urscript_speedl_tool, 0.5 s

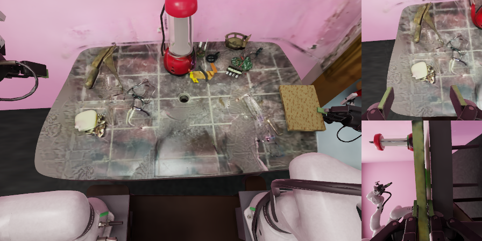R 605 833 422, -96 1 26, 1 100 0, 18. L -403 452 342, -2 87 49, 100 1 2, 91. Camera 849, -1 91 42, 100 1 0

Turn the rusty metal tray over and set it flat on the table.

speedl(in_tool([0.001, -0.194, 0.045, 0.00, 0.00, 0.00]), a=5) # right
rq_move(255) # right
speedl(in_tool([0.000, 0.000, 0.000, 0.00, 0.00, 0.00]), a=5) # left
rq_move(0) # left
